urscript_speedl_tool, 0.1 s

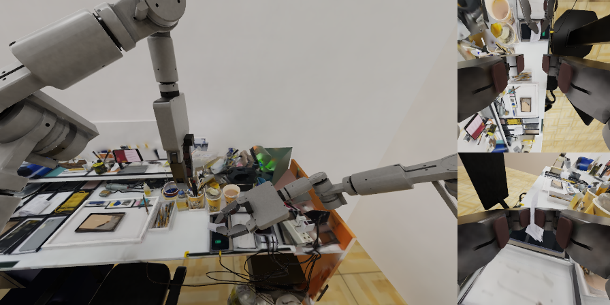R -50 577 403, -88 44 -17, -25 -13 96, 16. L -150 351 426, 1 100 0, 1 0 -100, 49. Base. Camera 635, 0 49 87, 100 1 0

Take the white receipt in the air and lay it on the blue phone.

speedl(in_tool([0.000, 0.000, 0.000, 0.00, 0.00, 0.00]), a=5) # right
rq_move(216) # right
speedl(in_tool([0.000, 0.000, 0.000, 0.00, 0.00, 0.00]), a=5) # left
rq_move(133) # left
set_base([0.000, 0.000, 0.00])
